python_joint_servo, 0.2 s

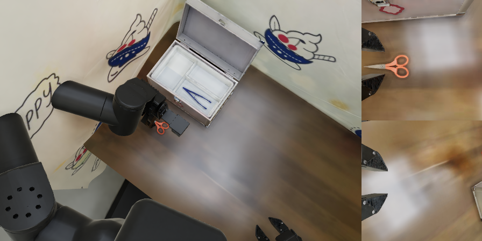R joints 26 -126 46 -143 -51 -13 -16, 194 -258 113, 29 44 -85, 85 -52 2, 39. L joints -68 56 -99 -129 -4 64 -59, 331 204 46, -1 -2 -100, -99 17 1, 40. Camera 174 24 1085, 18 10 -98, 48 -88 0
right.servo_j([0.448, -2.191, 0.806, -2.500, -0.889, -0.234, -0.280])
right.gripper.move(0.039)
left.servo_j([-1.182, 0.972, -1.726, -2.247, -0.062, 1.117, -1.027])
left.gripper.move(0.040)

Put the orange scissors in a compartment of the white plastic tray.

right.gripper.move(0.040)
left.servo_j([-1.167, 0.963, -1.740, -2.245, -0.078, 1.138, -1.005])
